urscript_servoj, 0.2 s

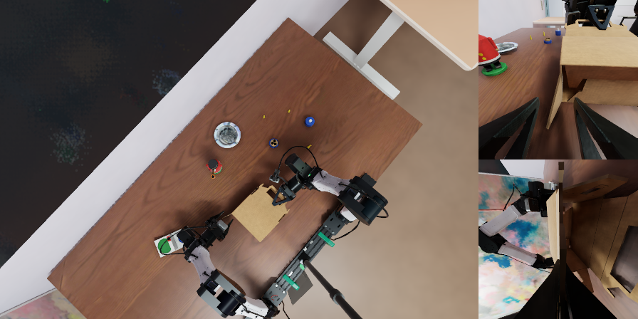R joints 1 97 31 -1 -74 22, 251 -90 93, 11 96 -27, -2 -27 -96, 3. L joints -1 128 70 -33 71 91, 360 90 41, -2 -94 -34, -100 2 0, 49. Camera 358 -5 1345, 10 -9 -99, -75 -66 -1
servoj([0.0151, 1.6964, 0.5349, -0.0250, -1.2836, 0.3908]) # right
rq_move(247) # right
servoj([-0.0245, 2.2415, 1.2254, -0.5750, 1.2313, 1.5966]) # left
rq_move(125) # left

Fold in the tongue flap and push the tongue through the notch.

rq_move(255) # right
servoj([-0.0325, 2.2105, 1.1889, -0.5387, 1.2132, 1.5737]) # left
rq_move(135) # left
